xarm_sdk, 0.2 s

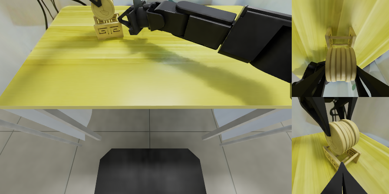R 685 118 71, 44 85 -29, 89 -46 1, 0. L 710 190 126, 9 -33 -94, 97 24 1, 55. Base. Camera 217 25 310, 49 0 -87, 0 -100 0
right.set_servo_cartesian([684.5, 117.7, 71.4, 178.8, -73.4, 63.8])
right.set_gripper_position(0)
left.set_servo_cartesian([709.9, 190.2, 126.1, 179.6, 20.0, 103.6])
left.set_gripper_position(466)
base.move(0.0, 0.0, 0.0)

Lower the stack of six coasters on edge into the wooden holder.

right.set_servo_cartesian([684.4, 116.0, 62.5, 179.4, -71.9, 63.4])
left.set_servo_cartesian([709.9, 186.9, 126.7, 179.5, 20.2, 103.3])
left.set_gripper_position(356)
